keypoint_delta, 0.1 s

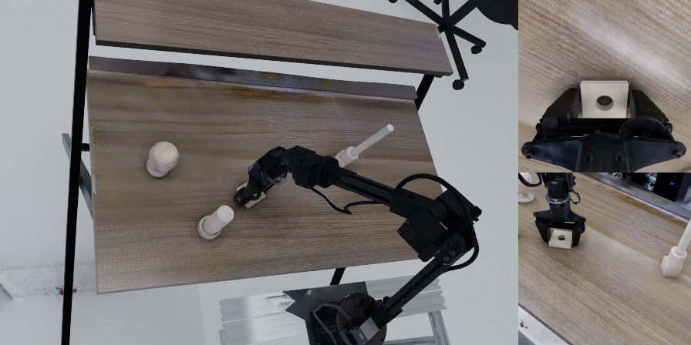R 328 765 330, 0 100 0, -78 0 -63, 51. Camera 779, 37 83 41, 91 -41 0

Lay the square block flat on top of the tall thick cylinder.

R500500500469501475531501525
